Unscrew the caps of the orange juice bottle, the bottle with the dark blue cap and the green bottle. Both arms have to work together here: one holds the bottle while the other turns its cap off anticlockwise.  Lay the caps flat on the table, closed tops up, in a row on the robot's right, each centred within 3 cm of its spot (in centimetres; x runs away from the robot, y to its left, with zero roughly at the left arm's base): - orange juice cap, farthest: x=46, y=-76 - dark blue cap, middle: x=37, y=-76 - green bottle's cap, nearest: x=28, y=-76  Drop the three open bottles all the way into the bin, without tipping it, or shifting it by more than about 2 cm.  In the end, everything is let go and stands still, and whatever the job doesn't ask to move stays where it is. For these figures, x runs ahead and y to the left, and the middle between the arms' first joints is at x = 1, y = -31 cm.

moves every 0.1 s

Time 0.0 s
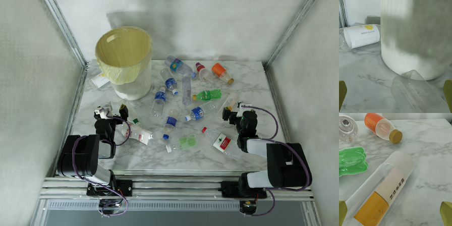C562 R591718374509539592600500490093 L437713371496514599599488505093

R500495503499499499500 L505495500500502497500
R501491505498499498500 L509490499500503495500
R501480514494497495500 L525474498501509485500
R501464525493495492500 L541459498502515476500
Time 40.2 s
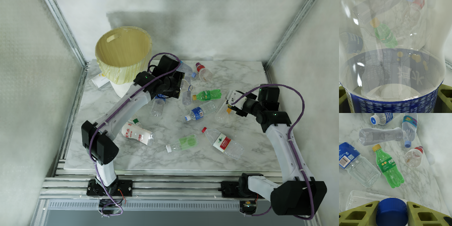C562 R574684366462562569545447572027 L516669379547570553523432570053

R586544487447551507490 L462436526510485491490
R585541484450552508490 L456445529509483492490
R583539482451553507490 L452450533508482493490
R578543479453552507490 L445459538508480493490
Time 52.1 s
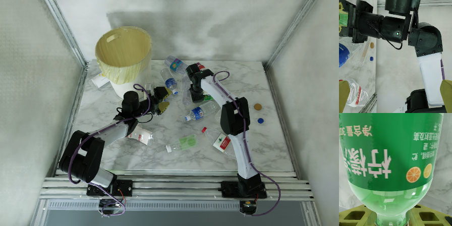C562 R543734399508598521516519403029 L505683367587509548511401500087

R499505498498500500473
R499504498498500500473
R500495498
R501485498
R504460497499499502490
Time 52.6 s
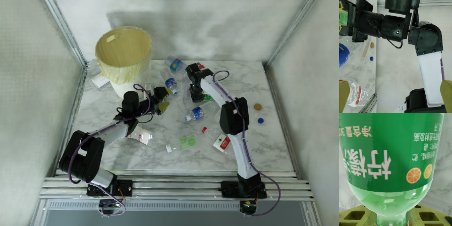C562 R543734400508598520516518403029 L505683367587509548511401500087

R506435495499498503490
R506413486501493511490
R506406475501488517490
R500420456501479523490
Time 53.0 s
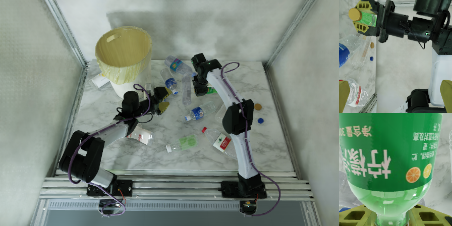C562 R544717399496598520520520404029 L505683367587509548511401500087

R490420451506473530490
R478431450513466535490
R466438462522463540490
R461449467527460541490
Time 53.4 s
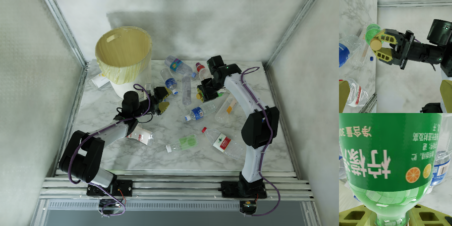C562 R542706381464592514538528412029 L505683367587509548511401500087

R459452470532459542490
R458449471537458543490
R459444469541458544490
R460439468546458545490
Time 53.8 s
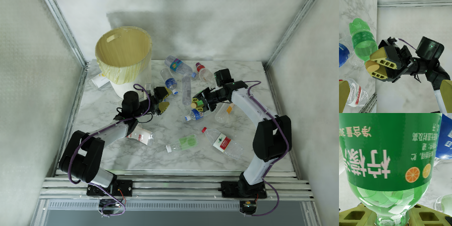C562 R533705369429570510549559436029 L505683367587509548511401500087

R462438465548459545490
R467439468547463541490
R471440470544467537490
R478443476538474530490
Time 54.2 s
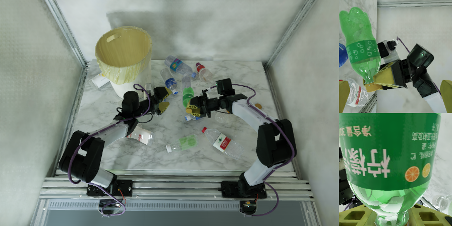C562 R525700362409541502538587470029 L505683367587509548511401500087

R484448479533480525490
R488453482526485518490
R491458485520489514490
R494461487516492510490
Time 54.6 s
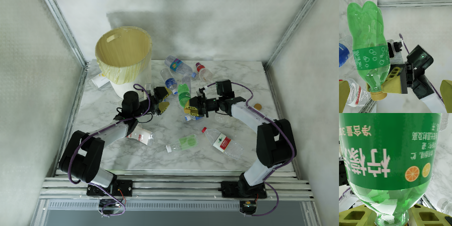C562 R522697360405530498530594486029 L505683367587509548511401500087

R495464488514494509490
R495466488513495508490
R496466488513495507490
R497470490510496506490
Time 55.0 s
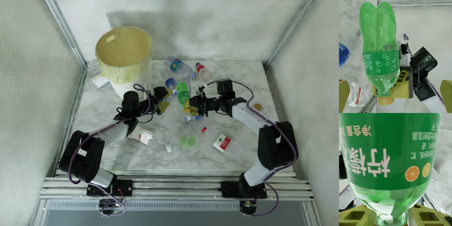C562 R521692359403526497526596494029 L505683367587509548511401500087

R498479493507497504490
R499490497504498502490
R499498500
hold
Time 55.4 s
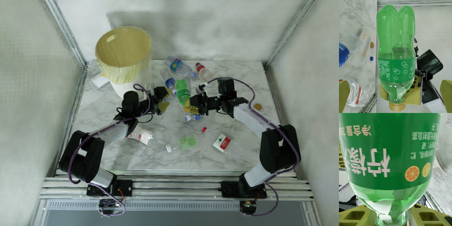C562 R521688357403523495523597500029 L505683367587509548511401500087

hold
hold
L507500504
L513500507
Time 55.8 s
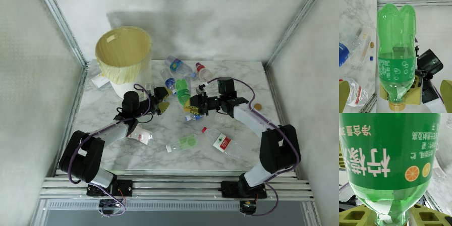C562 R521687357403523495523597500029 L506683366588509547511401500087

L528501515498500500500
L539502526
L542503532
R500502500 L538505532498497500500
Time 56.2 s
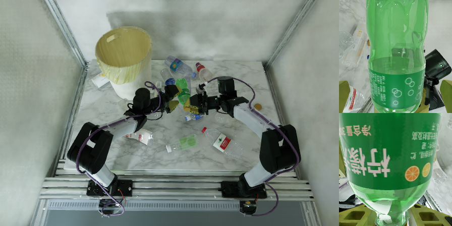C562 R521687357403523496523597501029 L518684370589510544511401501087

R500503500 L526505527499496500500
R500503500 L518503523499496500500
R500502501 L509503517500496500500
R500502501 L505502514500497500500
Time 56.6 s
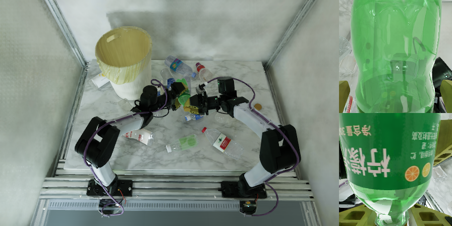C562 R521687357403523495523597500029 L523684373588510546511401502087

R500502501 L504502512
R500502501 L504502512
R500502501 L504502511
L504503511
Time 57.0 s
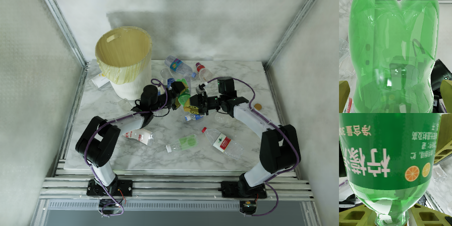C562 R521687357403523495523597500029 L524684374588510547511401502087

L503503508500499500460
L502502505500499500460
L501499502500499500460
L500500501500500500460
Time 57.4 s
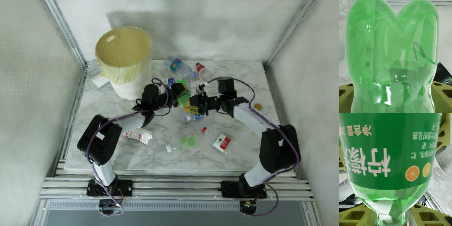C562 R521687357403524495524597499029 L524685376588510547511401502055

L500500501500500500460
L500500501500500500460
R500500501500500501529
R500500500500500501529
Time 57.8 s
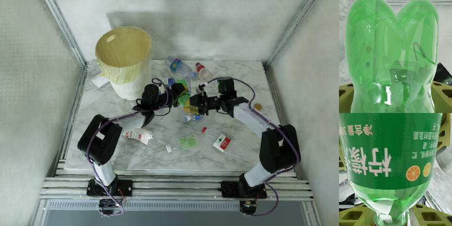C562 R521687358403524496524597500044 L524685376588510547511401502055

R500500500500500501524
hold
hold
R501502499
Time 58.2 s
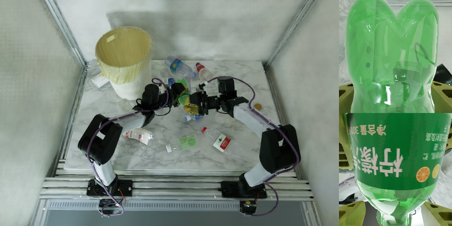C562 R521687358403523496523597501056 L524685376587511547511401502055

R508500492502502498500
R516499486506505497500
R532495480520512491500 L499500499499497500490
R545486477535518486500 L498501499497495500490
